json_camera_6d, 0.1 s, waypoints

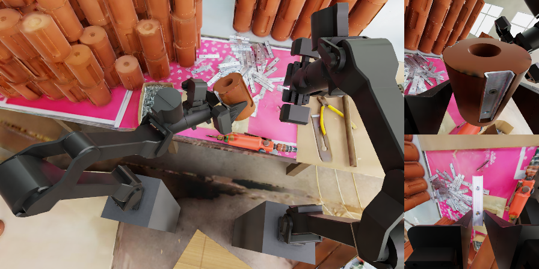R 213 -119 571, -8 -3 100, -16 99 2, 14. L 84 -94 584, 90 -38 21, 38 48 -79, 74. Camera 678, 0 -42 -91
{"right": {"position": [0.213, -0.119, 0.571], "rotation": [0.983, 0.161, 0.083, -0.163, 0.986, 0.018], "gripper": 0.014}, "left": {"position": [0.084, -0.094, 0.584], "rotation": [-0.203, -0.793, -0.574, 0.380, 0.477, -0.793], "gripper": 0.074}}

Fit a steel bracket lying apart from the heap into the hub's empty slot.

{"right": {"position": [0.208, -0.115, 0.555], "rotation": [0.965, 0.236, 0.118, -0.240, 0.971, 0.020], "gripper": 0.000}, "left": {"position": [0.087, -0.092, 0.576], "rotation": [-0.251, -0.735, -0.630, 0.331, 0.546, -0.769], "gripper": 0.034}}
